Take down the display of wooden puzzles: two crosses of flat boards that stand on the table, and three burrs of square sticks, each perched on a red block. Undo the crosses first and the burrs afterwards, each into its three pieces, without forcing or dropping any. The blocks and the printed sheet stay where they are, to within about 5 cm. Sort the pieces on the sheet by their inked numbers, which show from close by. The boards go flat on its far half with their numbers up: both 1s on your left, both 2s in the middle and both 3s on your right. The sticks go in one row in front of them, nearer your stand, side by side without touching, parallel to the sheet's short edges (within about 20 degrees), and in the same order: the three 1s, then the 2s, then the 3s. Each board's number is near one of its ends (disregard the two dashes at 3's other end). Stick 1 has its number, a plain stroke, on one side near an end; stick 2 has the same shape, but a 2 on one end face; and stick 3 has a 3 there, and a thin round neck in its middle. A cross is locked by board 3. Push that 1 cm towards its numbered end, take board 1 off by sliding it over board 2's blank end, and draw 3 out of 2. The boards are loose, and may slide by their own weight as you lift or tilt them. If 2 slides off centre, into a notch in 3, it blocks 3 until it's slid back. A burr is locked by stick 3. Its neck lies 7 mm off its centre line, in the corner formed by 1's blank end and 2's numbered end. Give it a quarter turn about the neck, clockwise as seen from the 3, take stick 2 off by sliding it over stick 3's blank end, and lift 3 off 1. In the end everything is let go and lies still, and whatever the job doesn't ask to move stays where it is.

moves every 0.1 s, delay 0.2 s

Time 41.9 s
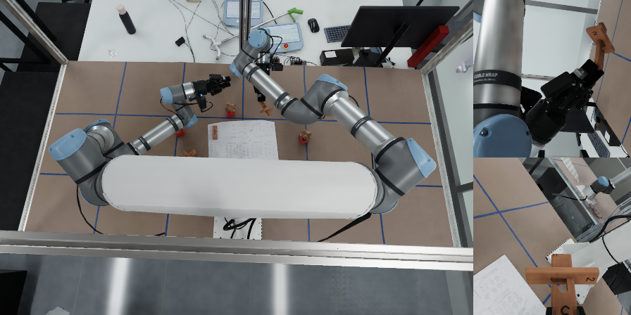C572 R534823427499556417441432455027 L496803444595509531494599490038

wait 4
R502499499500497500490
R508498497501490502490
R517496496503479504490
R527495495505468506490
R537493497507458507490
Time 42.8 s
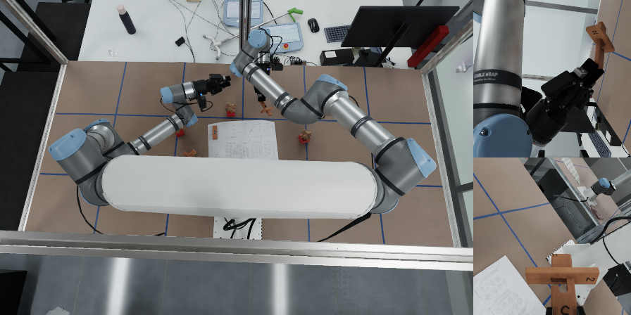C572 R535822426501556417443432454027 L496803445595508530494599491038

R543491500508451507490
R546490505510448507490
R545489508510449506490
R540489510510455504490
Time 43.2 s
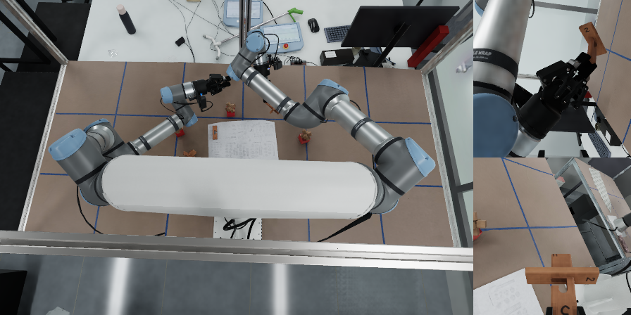C572 R543820425523561424464433435027 L496803445595509530494599490038

R531490510508465503490
R520493507506477502490
R512496505503486501490
R506498502502493500490
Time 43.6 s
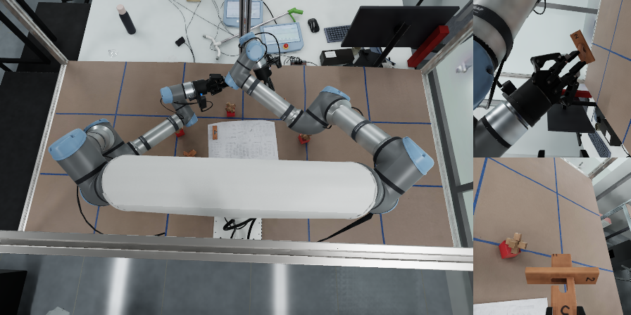C572 R552818427545567441492437423027 L496803445595509530494599490038

R503500501501496500490
hold
hold
R500502501501497500490
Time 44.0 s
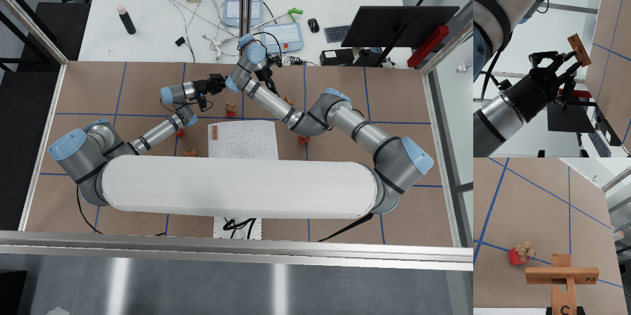C572 R554817428551569448501440420027 L496803445595509530494599490038

R497505503503490501490
R491509507506479502490
R482511512511466503490
R470511517516455504490
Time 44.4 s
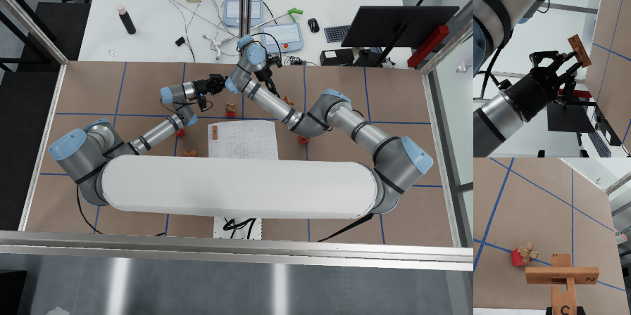C572 R554817428553570451504440420027 L496803445595509530494599490038

R455507521522446505490
R439498522528441507490
R425486519533441510490
R416472513536443512490
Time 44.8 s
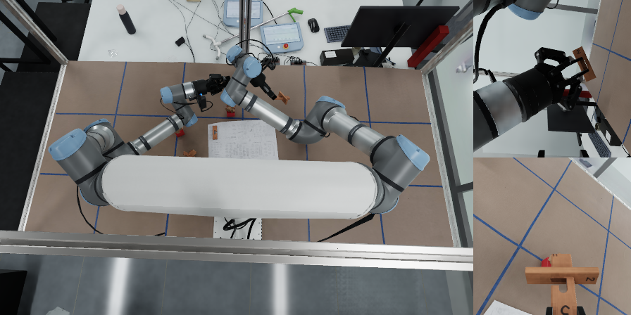C572 R549820432563575480534451420027 L496803445595508530494599491038

R414459505537449514490
R420450497535457515490
R432449492530466514490
R450456490523476512490
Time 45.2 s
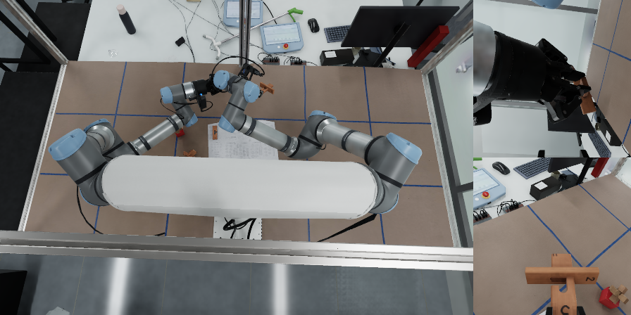C572 R530815437554578532573476436027 L496803445595508530494599491038

R468469492515485508490
R482481495508492505490
R491490497504496503490
R496496499
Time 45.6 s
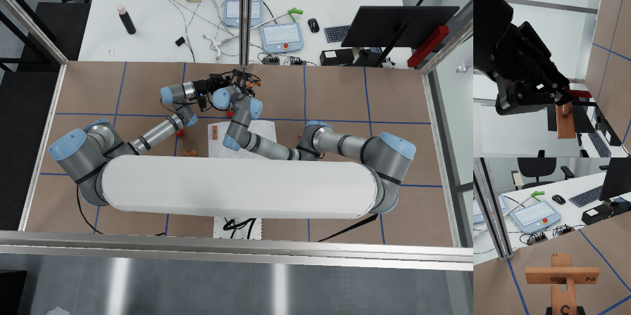C572 R517806435537573558587495451027 L496803445595508530494599491038

R499498500
hold
hold
hold
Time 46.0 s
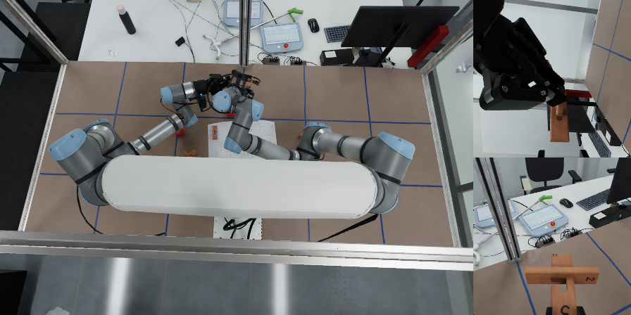C572 R515803435533571562589499454027 L496803445595508530494599491038

hold
L506501502
L511501504501501500500
L516502507
L520501508502502499500
L516501507
L516501507
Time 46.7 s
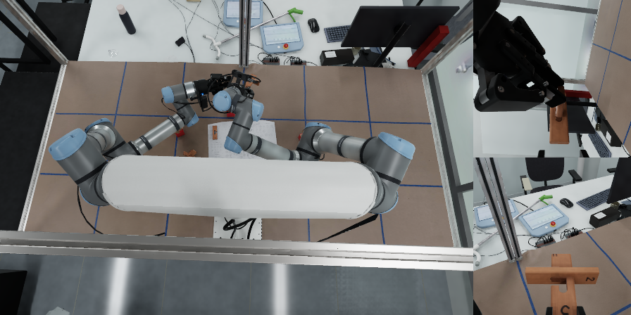C572 R515803435533572562589499454027 L498803445595508530494599491038

L516501507
L516502507501501500500
L516502507
L515502507501501500500
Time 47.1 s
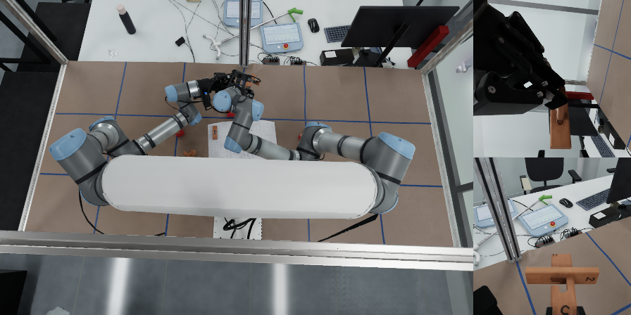C572 R515803435533571562589499454027 L501804447595507529495600492038

L514501506
L511501505
L510501504
L510500504
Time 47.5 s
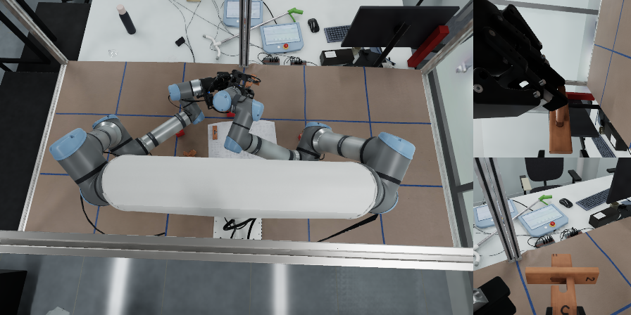C572 R515803435533571562589499454027 L505804448596507528495600493038

L509500503
L509500503
L508500503
L508500503
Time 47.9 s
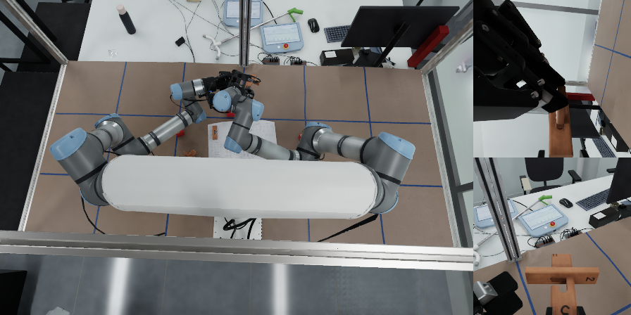C572 R515803435533571562589499454027 L507804449596507528495600493038

L507500503
L507500502
L506500502
L506500502
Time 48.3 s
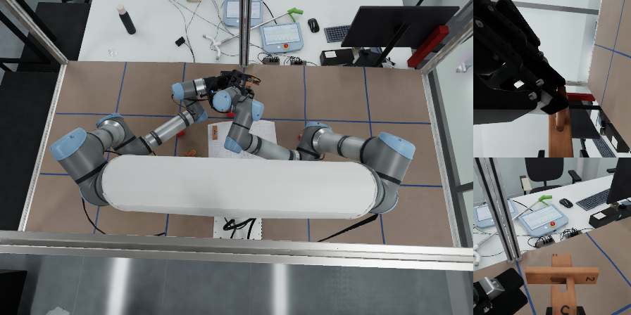C572 R515803435533571562589499454027 L509805450596507528495600493038

L505500502
L505500502
L504499502
L504499502
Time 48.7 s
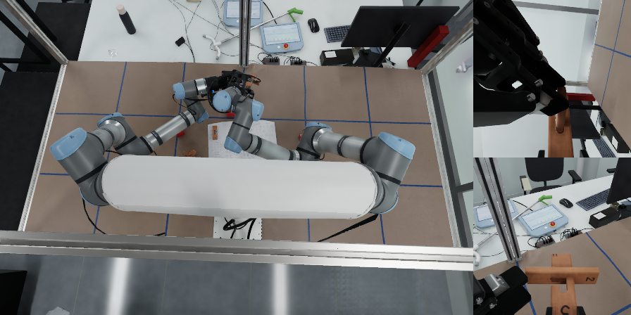C572 R515803435533571562589499454027 L510805450596507528495600493038

L504499501
L504500501
L505500501
L504500502
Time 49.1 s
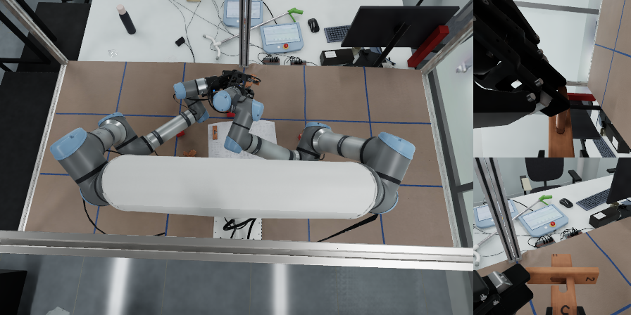C572 R515803435533571562589499454027 L511805450596507528495600493038

L504500502
L503500502
L503499501
L502499501
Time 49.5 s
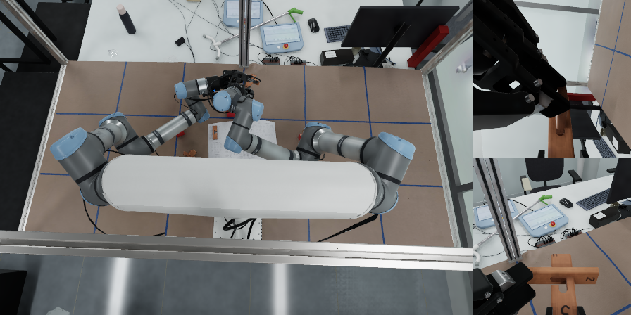C572 R515803435533571562589499454027 L512805451596507528495600493038

L501499500501501500462
L501499500501501500462
L500499500501501500462
hold
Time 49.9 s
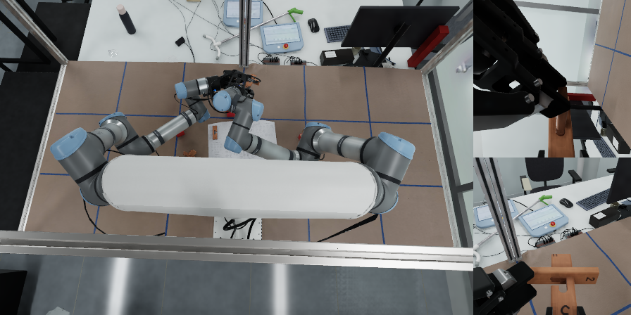C572 R515803435533571562589499454027 L512805451596507528495600493038

L499499501500500500473
L499499501500500500473
L499499501500500500473
hold
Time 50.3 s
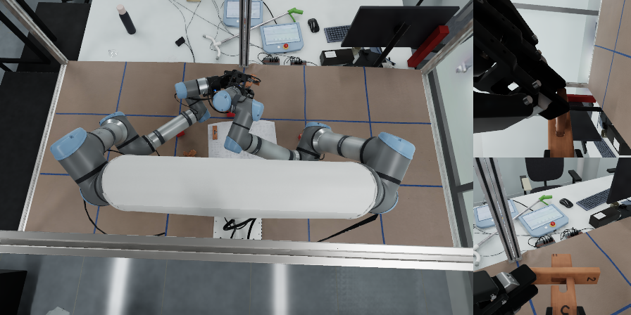C572 R515803435533571562589499454027 L512805451596507527495600494027

R499500498 L500500502
R498500496 L501501504
R496500492 L503501507
R495499489 L505501510
R494499487 L506501512
R493498486 L507502513
R493498486 L507502514
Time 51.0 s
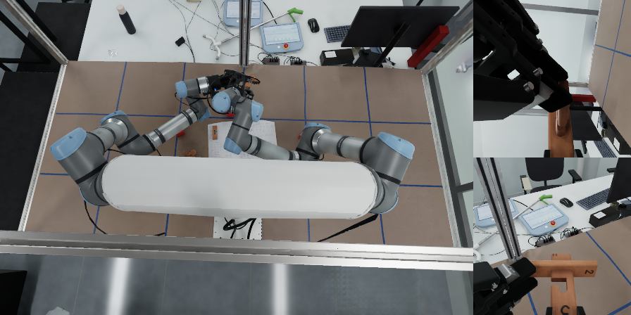C572 R514803433533572562589499454027 L513805452596507527495600494027

R494498488 L506502512
R495498490 L502501511
R496499492 L498501510
R497499494 L495501510
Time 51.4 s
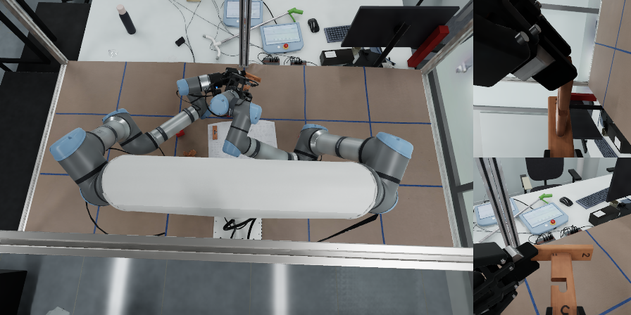C572 R512803430533572562589499454027 L514805455596507527495600494027

R497499495 L493501509
R498499496 L493500509
R498499496 L493500508
R498499496 L494500507
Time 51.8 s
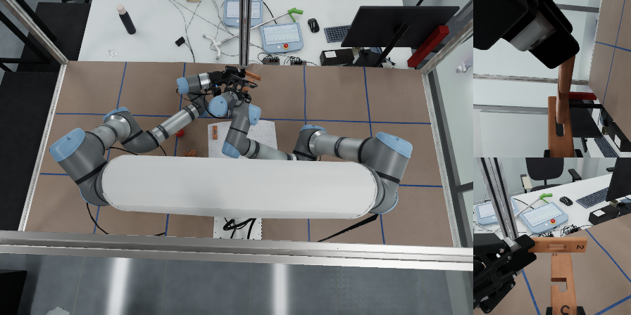C572 R512803429533572562589499454027 L514805458596507527495600494027

R499499497 L494500507
R499499497 L495501506
R499499497 L495501505
R499499498 L496501505
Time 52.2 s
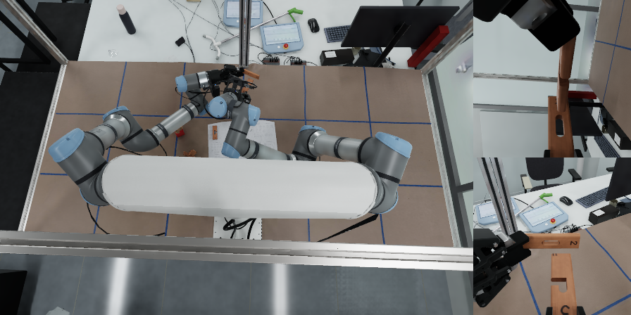C572 R511803428533572562589499454027 L512805460596507527495600494027

R499499498 L496500504
R499499498 L497500504
R499499498 L497500503
R499499498 L497500503
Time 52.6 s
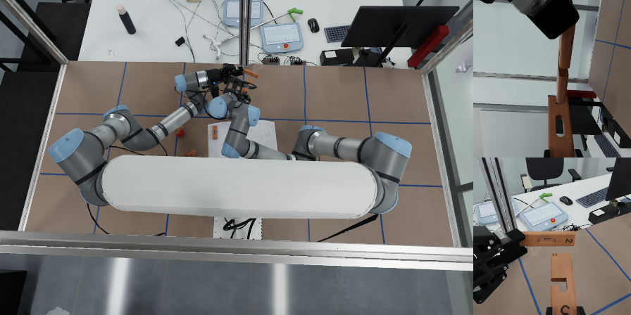C572 R511803427533572562589499454027 L511805461596507527495600494027

L497501503
L498501503
L498501503
R500500500 L498500503
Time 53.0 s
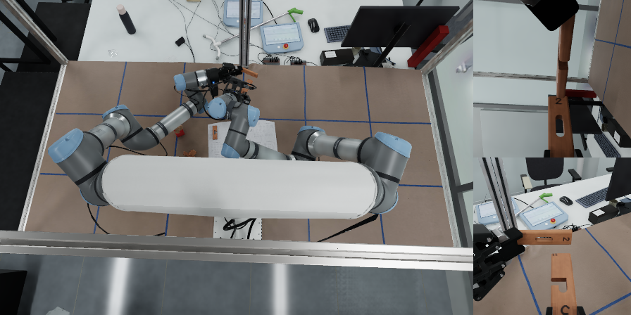C572 R510802427533571562589499454027 L510805462596507527495600494027

R500500499 L498500503
L497500503
R499500499 L497500503
L497500502
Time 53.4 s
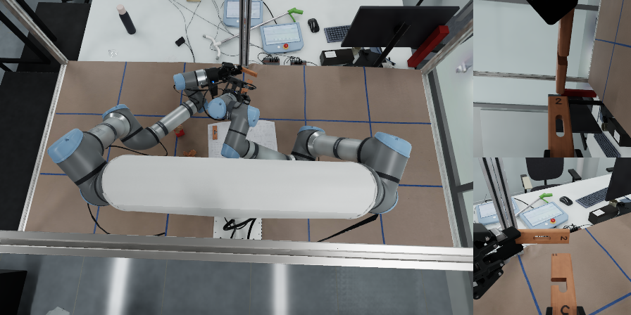C572 R510802427533571562589499454027 L510805463596507527495600494027

L498501502
L499501501
hold
hold
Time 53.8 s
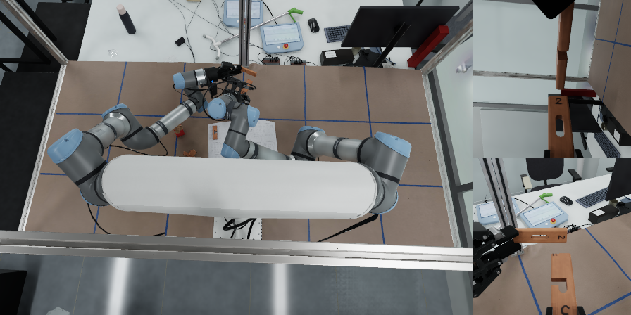C572 R510802426533571562589499454027 L509805464596507527495600494027

hold
R500504500
R499513502500498500490
R499527503500496500490
R499545506500494499490
R501563507500492499490
R503580507500490499490
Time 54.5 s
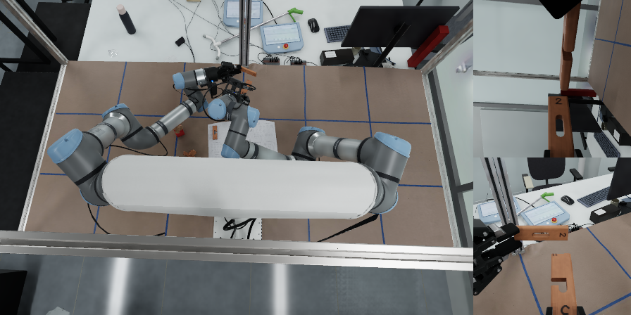C572 R510803426532571562589499455027 L509805464596507527495600494027

R507594506500488499490
R513606503500486500490
R521614500500484500490
R529619496501483500490
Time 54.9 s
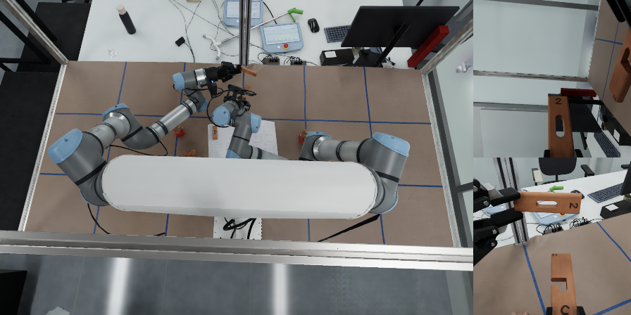C572 R510819428528571564592498461027 L509805464596507527495600494027

R538620491501483500490
R547618486502483499490
R555613482502483499490
R562605478502484499490
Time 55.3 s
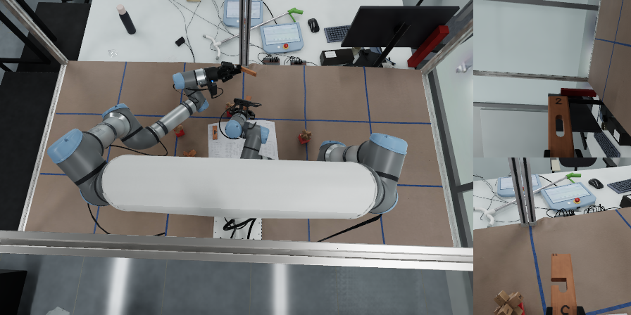C572 R516850428518571568597499475027 L509805464596507527495600494027

R567595475502484500490
R570584474502485500490
R569572474502486500490
R566560475502488500490
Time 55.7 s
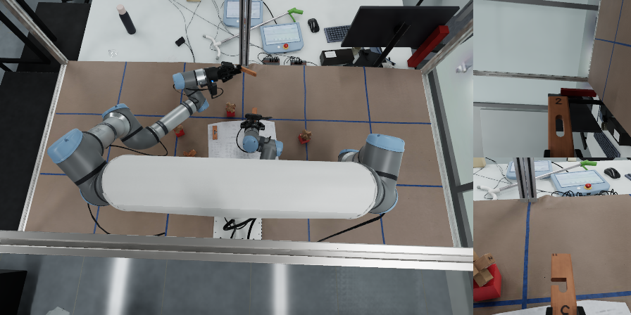C572 R529876422509570571599498489027 L509806464596507527495600494027

R560548478502490500490
R550537481502492500490
R538526486501494500490
R525516491501496500490
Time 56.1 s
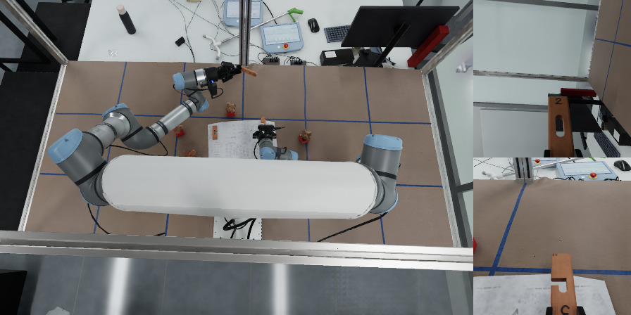C572 R544891416502569573600499499027 L509806464596507527495600494027

R515509495
R508504497
R505502499
R503501499
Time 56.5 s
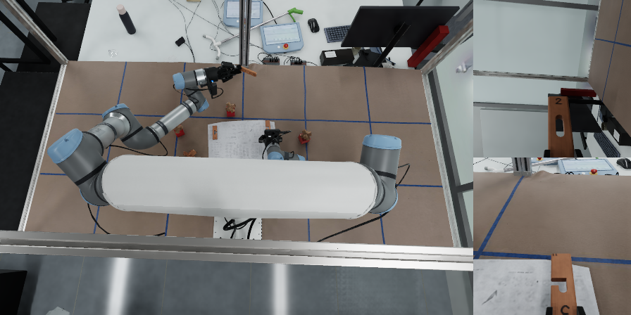C572 R551896413499568573600499503027 L509806464596507527495600494027

hold
hold
hold
hold
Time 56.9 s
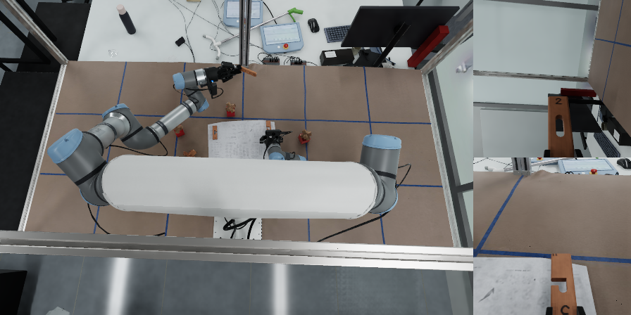C572 R552896413498568573600499504027 L509806464596507527495600494027

hold
L501501500499499500490
L503503500496498499490
L505508501492496499490
L508515502487494498490
L511523502481492498490
L515530502476490497490
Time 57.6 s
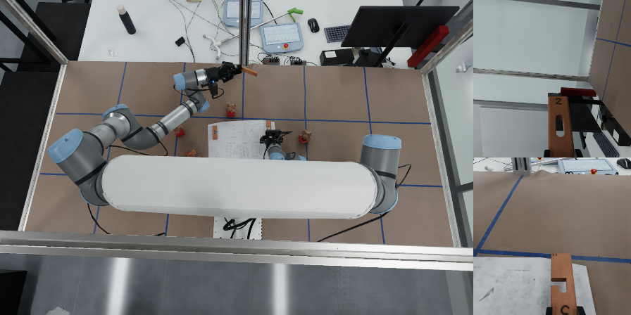C572 R552896413498568573600498504027 L510806464596507528495599491027

L518537502471488496490
L520544501466485496490
L521550499463482495490
L521557497460480494490
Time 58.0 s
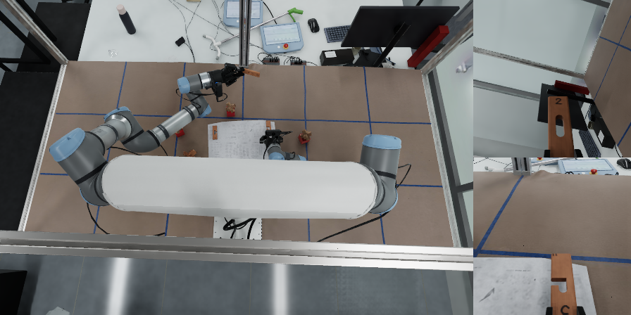C572 R552896413498568573600499504027 L513812464593511534498596472027

L520563494457477494490
L518569490456474493490
L516574486455472493490
L513577481455469493490
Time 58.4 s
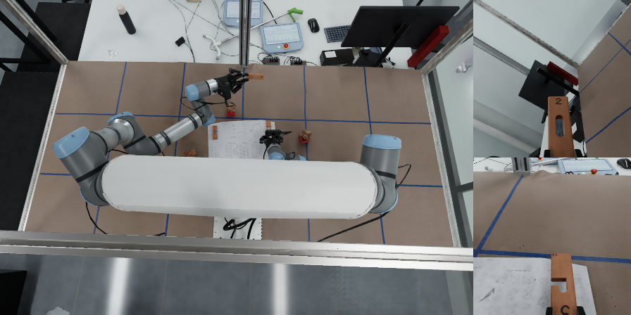C572 R552896413498568573600499504027 L519825463588521543508582443027

L510580476456467493490
L506582471457465493490
L501582466459464493490
L496582462462462493490
